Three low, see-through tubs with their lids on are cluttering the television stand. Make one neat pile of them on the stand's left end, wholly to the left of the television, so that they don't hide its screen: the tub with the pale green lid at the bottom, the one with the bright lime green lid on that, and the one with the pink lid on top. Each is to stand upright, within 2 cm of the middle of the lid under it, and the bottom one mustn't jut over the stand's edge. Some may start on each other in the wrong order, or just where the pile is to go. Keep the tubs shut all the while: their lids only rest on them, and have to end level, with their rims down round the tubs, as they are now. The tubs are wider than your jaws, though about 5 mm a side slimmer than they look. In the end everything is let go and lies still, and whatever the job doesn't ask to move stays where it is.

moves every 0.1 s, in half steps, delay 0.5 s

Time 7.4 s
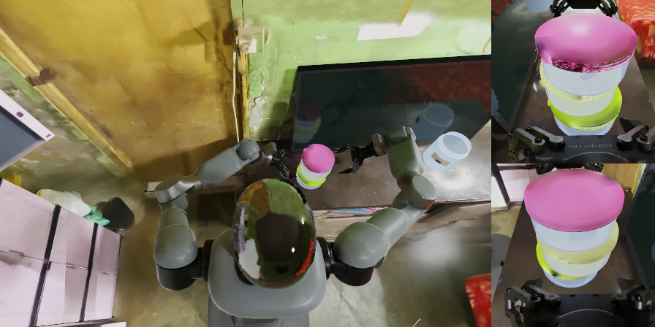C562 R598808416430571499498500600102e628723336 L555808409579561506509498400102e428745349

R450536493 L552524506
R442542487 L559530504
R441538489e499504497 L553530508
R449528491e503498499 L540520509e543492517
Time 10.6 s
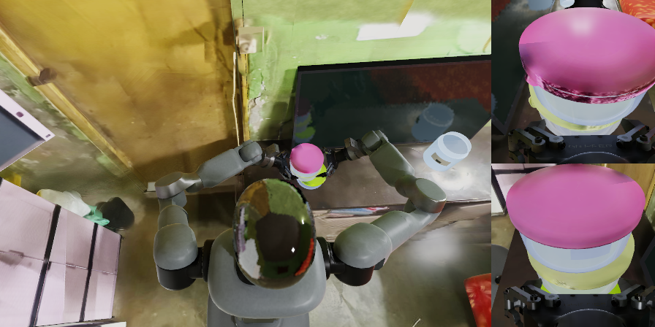C562 R565809411430571499498499600103e634719331 L551809406578562508512498401102e423741349

R406548485499494502500e454556519 L426538489501498498500
R424572493498496504500 L444564497501496498500
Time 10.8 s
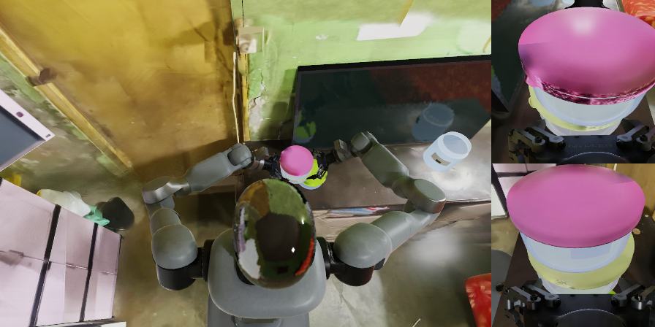C562 R554810408430571498496500600103e633720331 L540809403578562509513498401102e413740345

R437584498499494502500 L457580503
R459578499 L476574505
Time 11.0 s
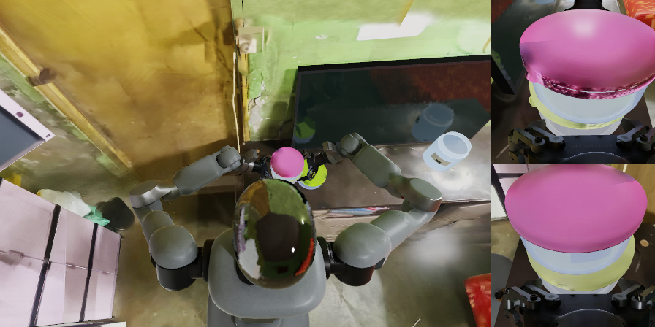C562 R542810406430572497495499600103e631722333 L528810401577562511515499401102e405738340

R472564499 L489558504
R486544498 L503534503e518524493
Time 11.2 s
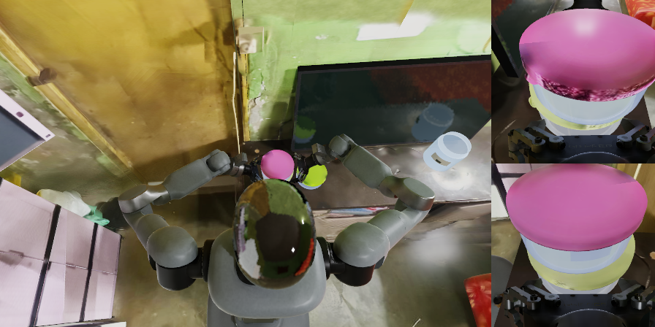C562 R534815405431572496493499600103e627727335 L520814400578562511516499401102e400737336

R489530495 L506522501e514520493
R495514498 L512506503
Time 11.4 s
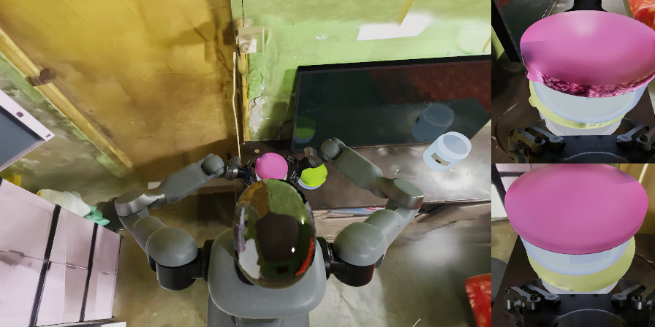C562 R528823406430572495491499600103e622732338 L515822400578562513517499401102e399738334

R495508498e491514496 L510500502
R491504496e493512495 L509498500
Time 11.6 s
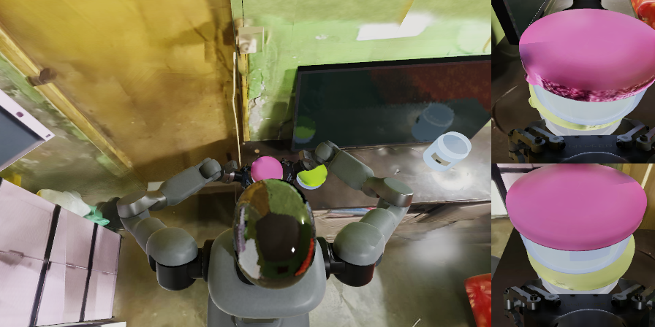C562 R526829406430572494490499600103e618735339 L513829401577562513517499402102e400740333

R492504494 L509498500
R492504494 L509498500
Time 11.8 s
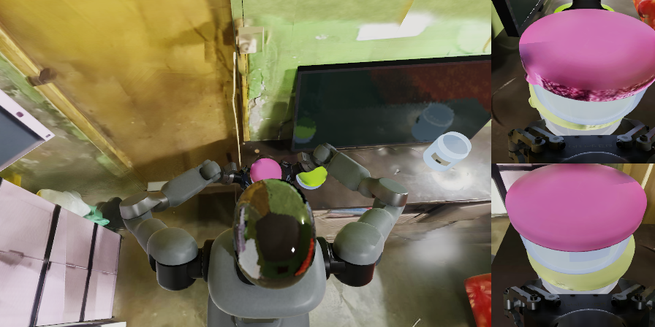C562 R526833406431572494490500600103e616736340 L512832400577562513517499401102e401742332

R492502494 L509498500
R492502494 L509498500
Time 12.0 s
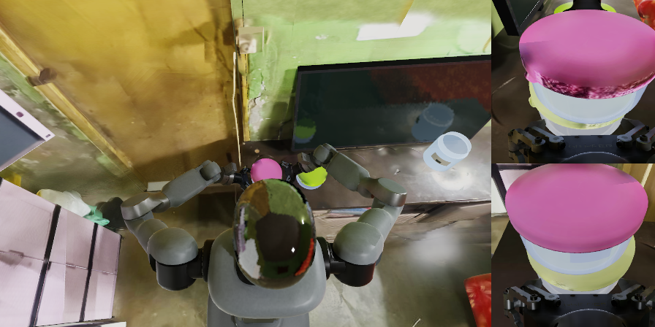C562 R526833406431572494490499600103e616737340 L512832401577562513517499401102e402743332

R492502494 L509498500
R492502494 L509496500
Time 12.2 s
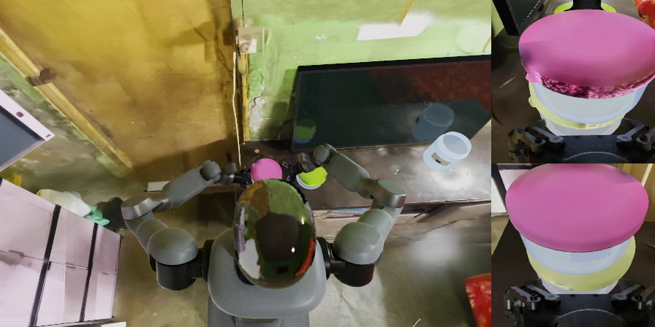C562 R526833406430572494490499600103e615737339 L512832401578562513517499401102e402743332

R492502494 L509496500
R493502495 L507498499
R495502496 L504498500
R505500498 L495496498
R515498500 L484494497
R540480504 L459480493
R561462511500504500500 L443466490
R564428513501514503500 L435438489500510500500
R552404506501518507500 L440414487500518500500
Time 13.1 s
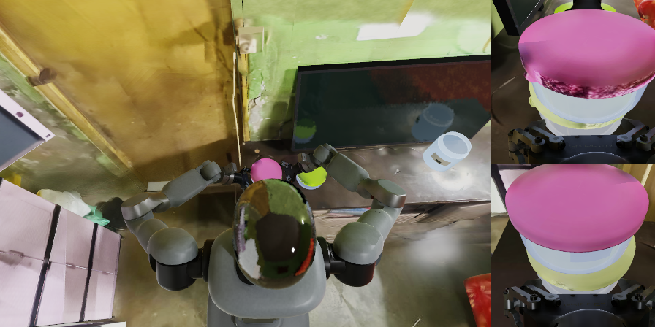C562 R526833406430571494490499600103e615737339 L512832401578562513517499401102e401742332

R535404489503520508500 L457402509503520499500
R521416477501520507500e562474425 L476406515500520500500
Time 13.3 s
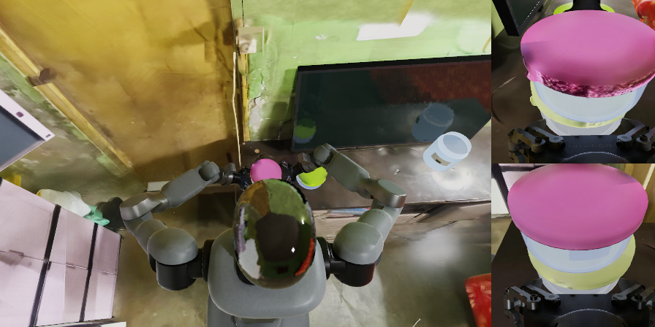C562 R528832405430571492489500599103e617736339 L509830400578561513517499401102e399741331

R509450469499512506500e539488443 L493436516500514500500e501486513
R505472483503506503500 L491466516e502498505
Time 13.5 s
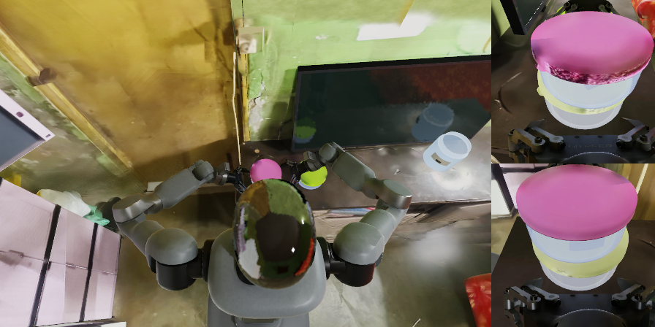C562 R534826406429570495494501600103e622733336 L502826398578562510514498401102e394737329

R506492492 L496496500
R507496499
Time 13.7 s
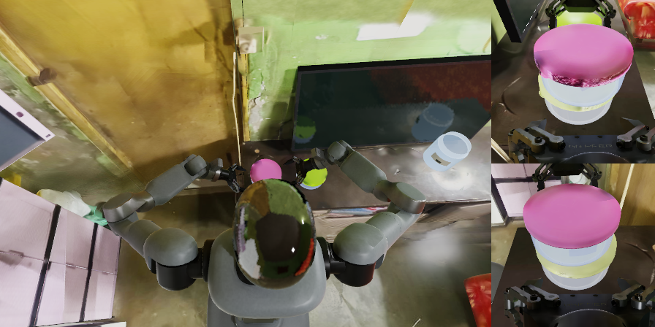C562 R538815407427568501501499600103e629729330 L496816398579562505507499400102e391732330

R507500503
R507502505
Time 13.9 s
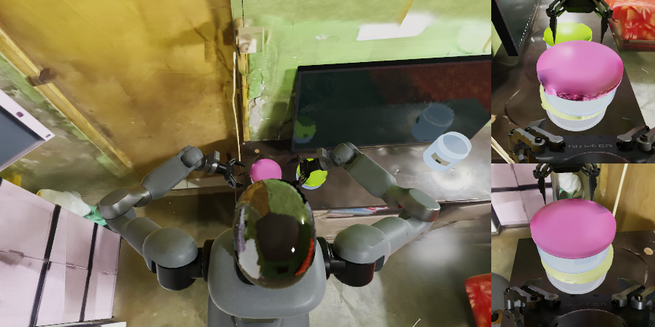C562 R539809403425566505506500600103e633727324 L496808400579561500501499400102e390730331

R507502505
R507502505
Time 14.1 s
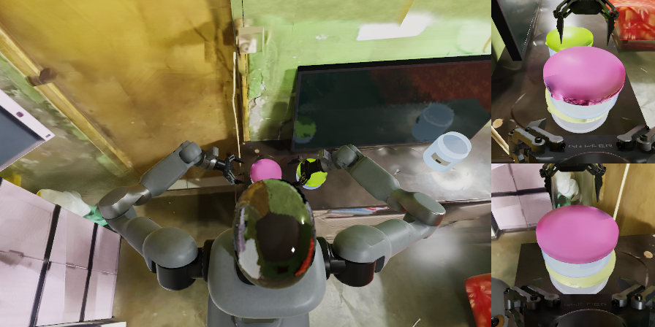C562 R539808402425566505506499600103e635727322 L495807401579562500501499400102e390730331

R505502502
R505502502
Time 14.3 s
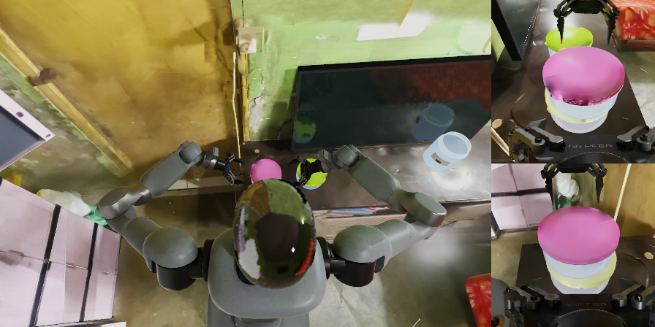C562 R539808402425566505507499600103e635727322 L495807401579562500501499400102e390730331

R504500502
hold
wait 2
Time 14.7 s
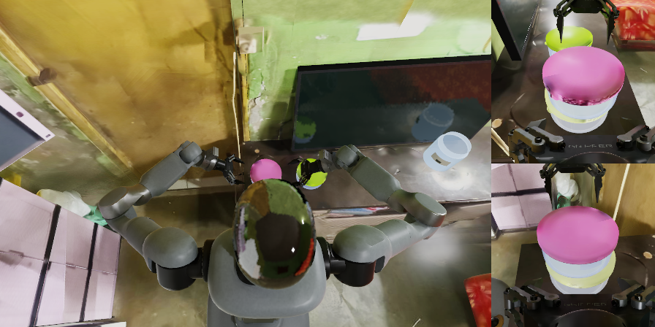C562 R539808402425566506507499600103e635727322 L495807400579562500501499400102e390730331

hold
R494502499 L504502500
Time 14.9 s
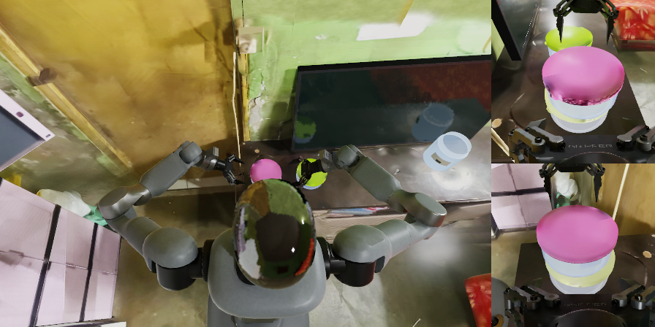C562 R540808402425566506507499600103e635727322 L495807400579562500501499400102e390730331

R489506500 L509504500
R463516499 L531516499
R443526496 L551526499
R433530492 L557534495
R437532494 L551534499
R451522496 L539524500
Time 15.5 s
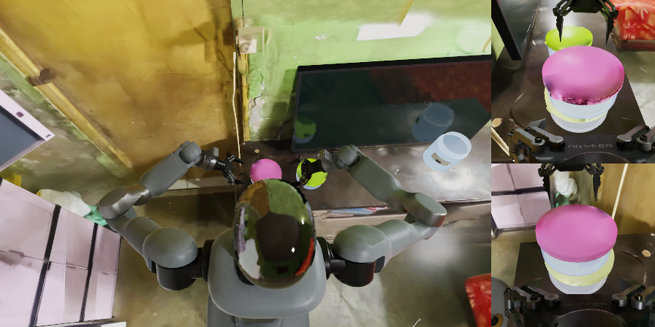C562 R540809403425566506507499600103e634727322 L496807400579562500501499400102e391730331

R462512496 L531512499
R478504499 L517506501
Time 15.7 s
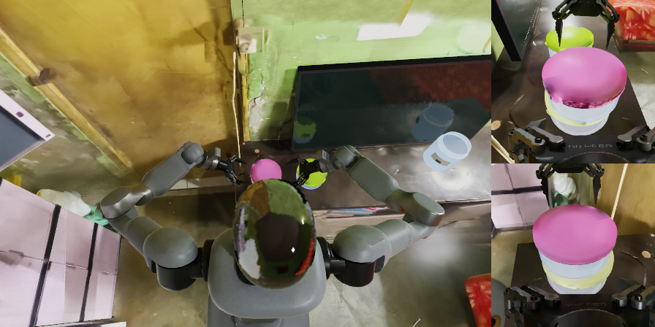C562 R534811403425566507508499600103e633729324 L501809400579561500501499400102e393732333

R486502498e492514499 L512504499
R489494495e495510496 L507496499
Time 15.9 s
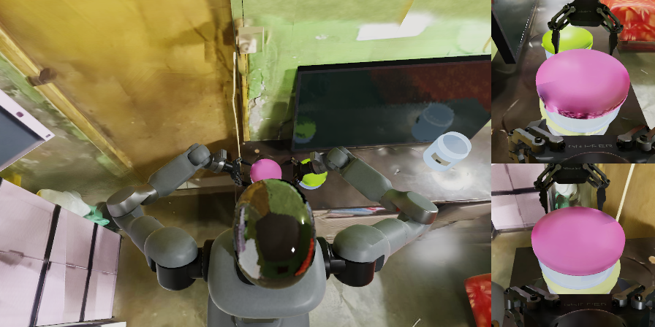C562 R529814403425566507507499600103e630732325 L506813400579561500501499400102e396734334

R489488495 L507488499
R489472495 L506474501
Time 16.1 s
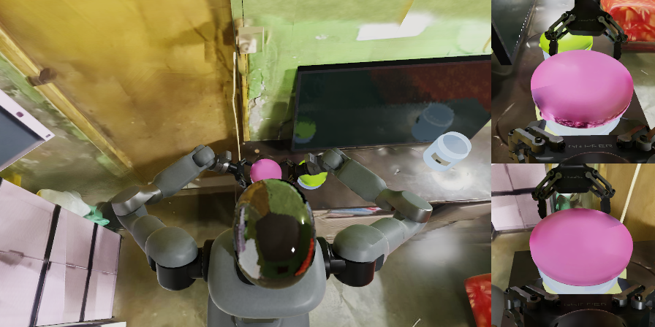C562 R525815402425566506507499600103e629733327 L509814400579562500501498400102e398735335

R491462496 L506462501
R492466499 L507466503
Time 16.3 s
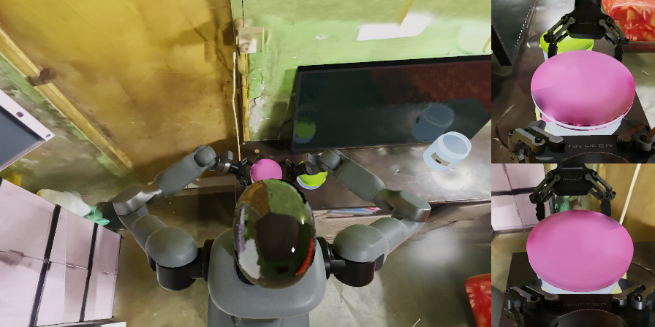C562 R525816403426567507508499600103e628734327 L510814400579562500501498400102e398736335

R490478498 L508478501
R491488496 L506488501
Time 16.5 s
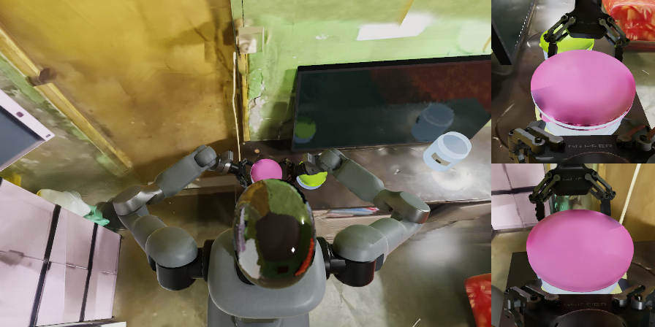C562 R524815403426567506508499600103e628734326 L509814399578562500501498400102e398735335

R491490496 L506490501
R491492496 L506492501e505508498
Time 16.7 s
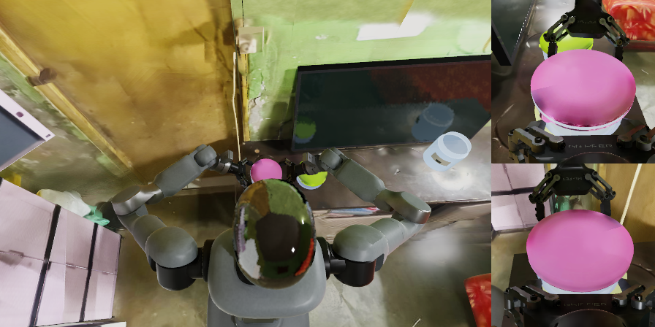C562 R524812402426567506508499600103e629733326 L509811399578562500501498400102e397735335

R491494496 L506494501e505508498
R493494497 L508496501
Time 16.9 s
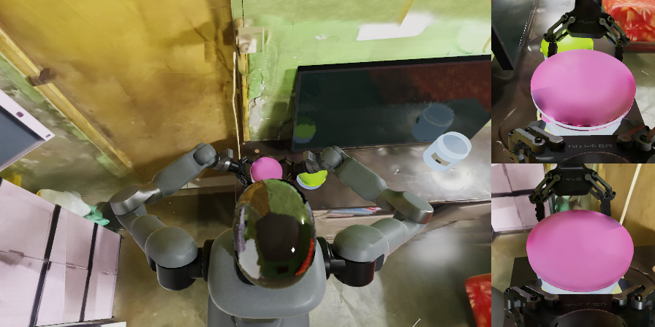C562 R525811403426567507508499600103e629733326 L510809399578562500501498400102e397734335

R492494499 L508496501
R492494499 L508496501
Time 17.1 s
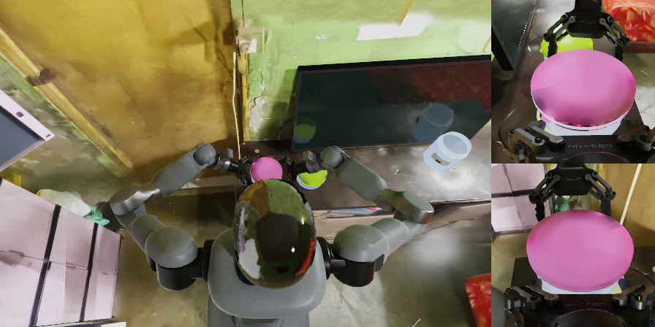C562 R524810402426567507508499600103e629733326 L509809399578562500501498400102e396734335

R493496497 L506496501
R493496497 L506498501
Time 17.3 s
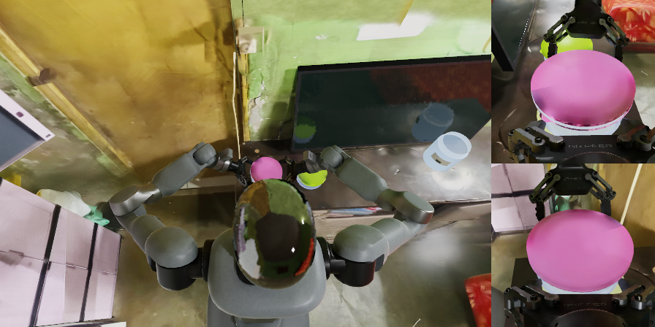C562 R524810402426567506508499600103e630733326 L509808399578562500501498400102e396734335

R493496497 L506498501
R499496497 L513496501
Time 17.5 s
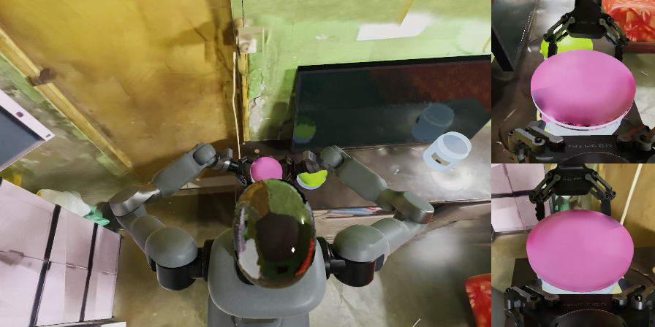C562 R524810403426567507508499600103e630732326 L509808399578562500501498400102e397734335

R506496496 L520496500
R538494497 L554494502
R567492497 L582492502
R599490504 L612484508
R610486509 L623480513
R618482515e517486477 L630476518
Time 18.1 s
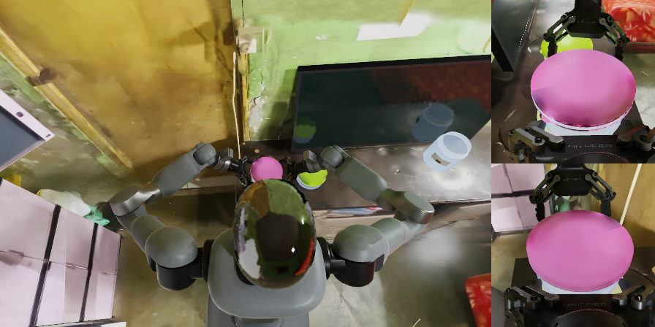C562 R526810403426567507508499600103e630732325 L511808399578562500501498400102e398735335

R616480519e512494483 L628474522
R620490525 L619484528e600520540
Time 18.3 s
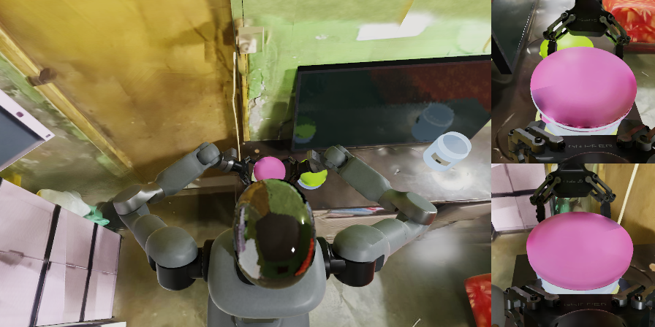C562 R533809403426567506507499600103e632730323 L518808399578563500501498400102e401737338

R629496529 L609496531e603516535
R612516528 L593518528
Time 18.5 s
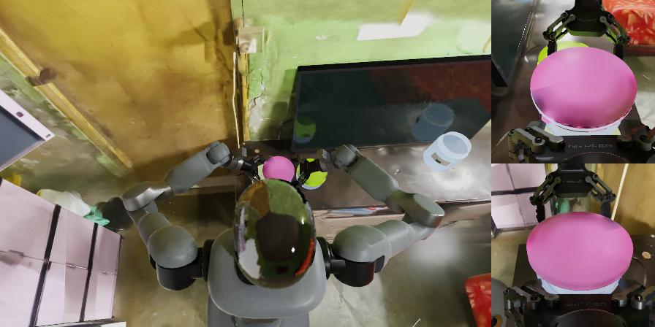C562 R545808404426567506507499600103e635727321 L530807400578563500501498400102e409739342

R595536527 L575538529
R557550519 L539558521
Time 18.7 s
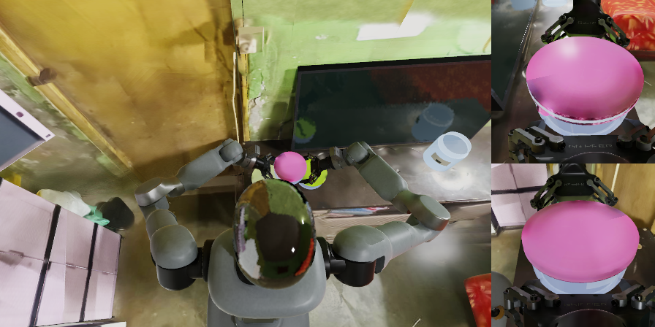C562 R554805405425565505505499600103e636726319 L544803402579561499500498400102e418741347

R531552514 L516558514
R513540506 L498548510
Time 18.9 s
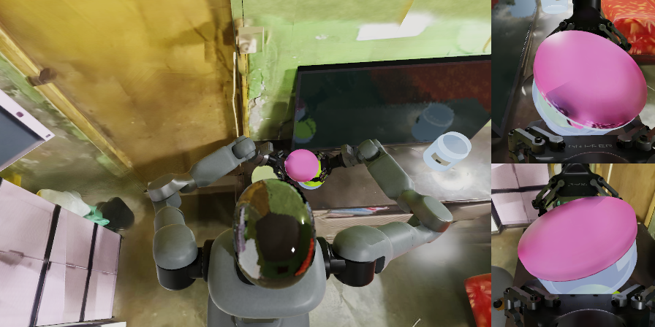C562 R567804406425566504505499600103e637725319 L556803404579561499500499400102e428742351

R506528501 L496536505
R504516500 L497518503
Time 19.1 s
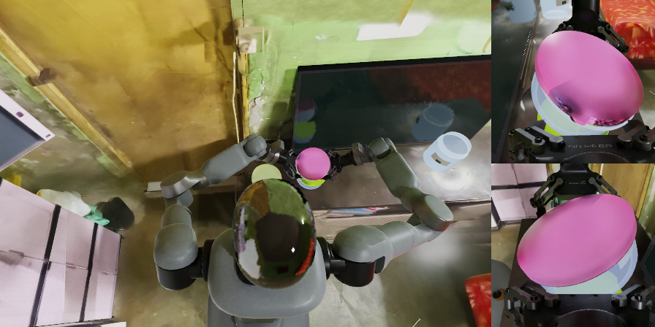C562 R576807409425566505506499600103e636726321 L565805406579561499500499400102e437743353

R503512499 L498512499
R501508498 L498506499e498494505
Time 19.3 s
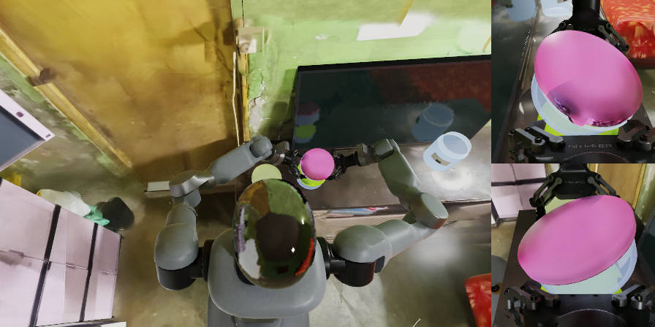C562 R579812410425566506507499600103e634728323 L568810407579561500500499400102e441744353

R501506498 L498506499e498492505
R501506498 L495504502
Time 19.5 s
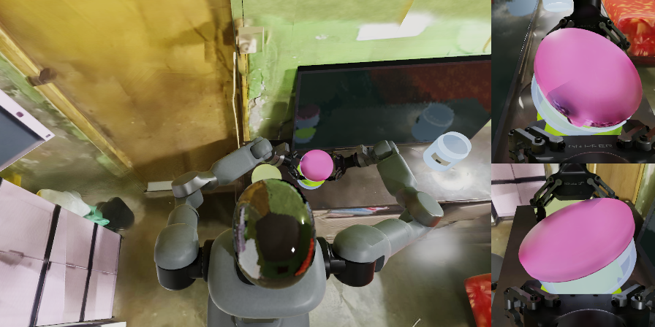C562 R580814411425566506507499600103e633729324 L568813408579562500501499400102e443745353

R501504498 L495504502
R501504498 L495504502
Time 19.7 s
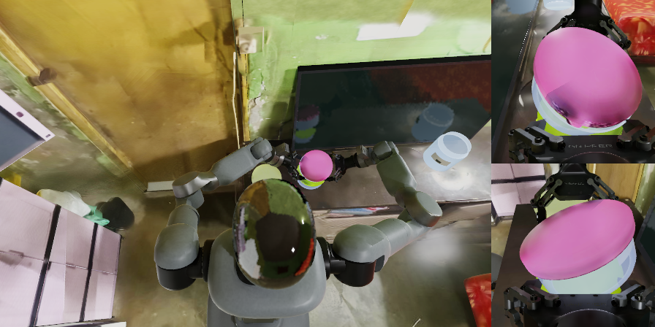C562 R580815411425566506507499600103e632729324 L568814408579562500501499400102e443744353

L497502503
L497502501
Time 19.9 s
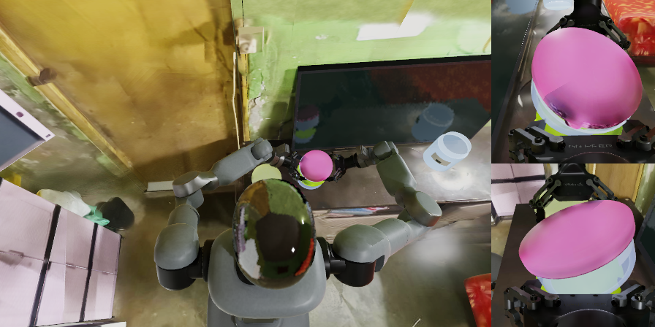C562 R580815411425566506507499600103e632729324 L568814407579562500500499400102e443744354

hold
hold
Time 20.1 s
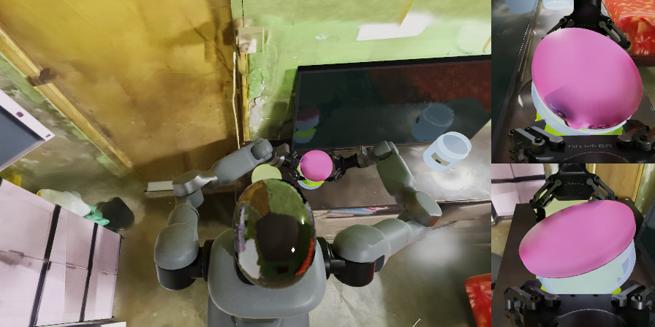C562 R580815411425566506507499600103e632729324 L568814408579562500501499400102e443744354

hold
hold
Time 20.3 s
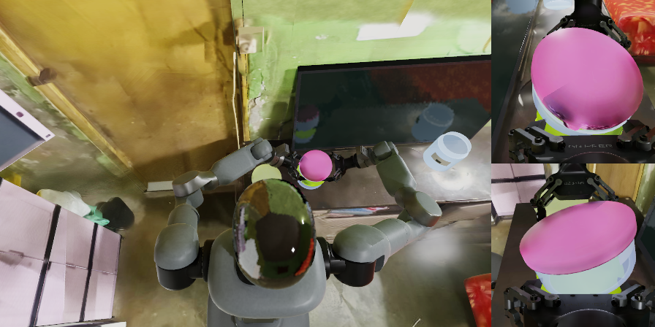C562 R580816411425566506507499600103e632729324 L568814408579562500501499400102e443744354

hold
R502502501
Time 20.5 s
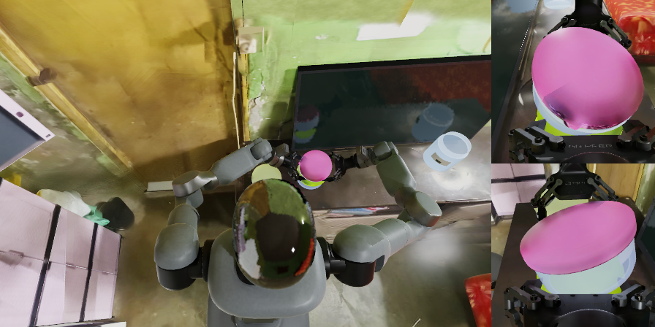C562 R580816410425566506507499600103e632729324 L567815408579562500501499400102e443744354

R504506500 L500504500
R504508500 L498508499
R507510499 L496510500
R510510498 L496510498
R512508497e500490509 L494508499
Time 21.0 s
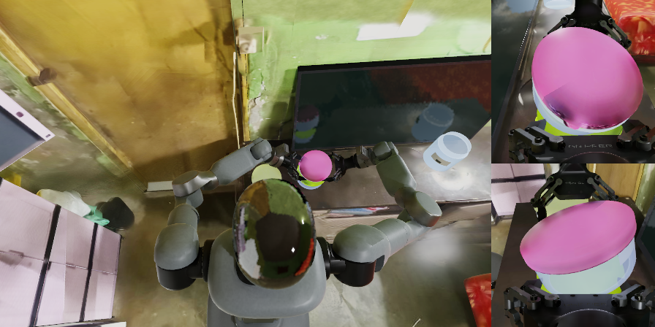C562 R580816411425566506507499600103e632730324 L567815408579562500501499400102e443744354

R514504498e502488510 L494508499
R522500501 L492506499e493492506
